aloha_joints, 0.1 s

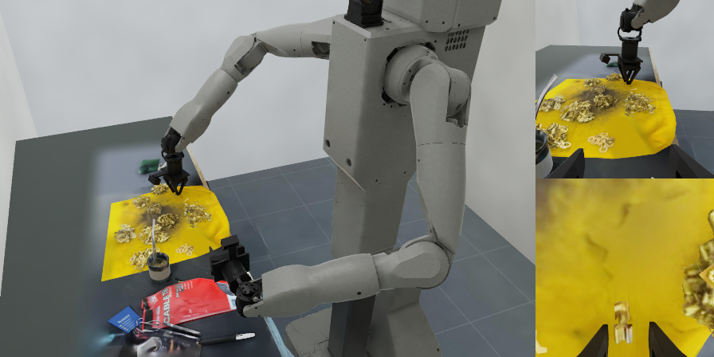R joints -55 -63 93 74 -77 -50 4, 533 -489 13, 5 1 -100, 30 -96 0, 25. L joints 20 35 -38 -77 41 -13 69, 547 70 189, -1 -100 0, -100 1 1, 53. Torso joints -43. Base. Camera 861 1073 1138, -34 -75 -57, -91 42 0
[0.357, 0.609, -0.665, -1.340, 0.710, -0.226, 1.198, 0.59, -0.967, -1.098, 1.630, 1.291, -1.352, -0.866, 0.072, 0.27, -0.043, 0.000, 0.000, 0.000]

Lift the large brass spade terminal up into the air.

[0.357, 0.609, -0.665, -1.340, 0.710, -0.226, 1.198, 0.58, -0.966, -1.098, 1.630, 1.292, -1.355, -0.864, 0.084, 0.11, -0.043, 0.000, 0.000, 0.000]
